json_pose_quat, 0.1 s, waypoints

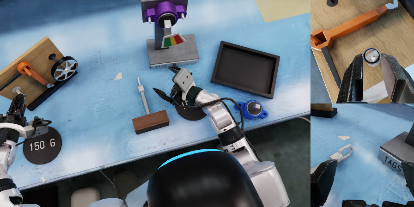R 343 -48 59, 71 65 -28, 68 -73 3, 82. L 345 372 130, 94 -16 -31, -22 41 -89, 20. Camera 80 40 720, 27 -6 -96, -23 -97 0
{"right": {"position": [0.343, -0.048, 0.059], "rotation": [0.207, -0.741, -0.300, -0.564], "gripper": 0.082}, "left": {"position": [0.345, 0.372, 0.130], "rotation": [0.456, -0.400, 0.703, -0.370], "gripper": 0.020}}

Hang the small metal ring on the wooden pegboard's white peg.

{"left": {"position": [0.346, 0.373, 0.128], "rotation": [0.453, -0.401, 0.705, -0.370], "gripper": 0.012}}
